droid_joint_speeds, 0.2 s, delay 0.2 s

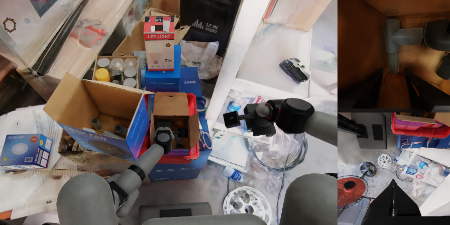R joints -49 87 -61 -143 -5 44 -63, 319 -238 375, 1 0 -100, 100 0 1, 0. L joints -3 10 -40 -78 -70 33 -51, 453 51 54, 29 0 -96, -96 5 -29, 51. Camera 44 49 1023, 48 -3 -87, -5 -100 0

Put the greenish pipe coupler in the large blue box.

[0.00, 0.00, 0.00, 0.00, 0.00, 0.00, 0.00, 1.00, 0.00, -0.08, 0.05, 0.14, -0.02, -0.06, 0.07, 0.44]
